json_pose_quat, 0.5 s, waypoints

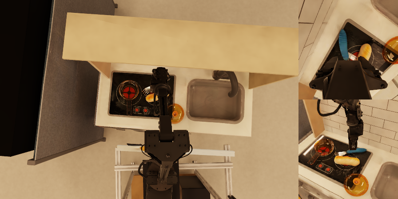R 333 25 70, 2 1 -100, -85 -53 -2, 45. Camera 196 49 914, 8 1 -100, 7 -100 -1
{"arm": {"position": [0.333, 0.025, 0.070], "rotation": [0.009, -0.875, 0.485, -0.007], "gripper": 0.045}}

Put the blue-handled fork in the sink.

{"arm": {"position": [0.349, 0.023, 0.059], "rotation": [0.003, -0.895, 0.446, -0.003], "gripper": 0.046}}
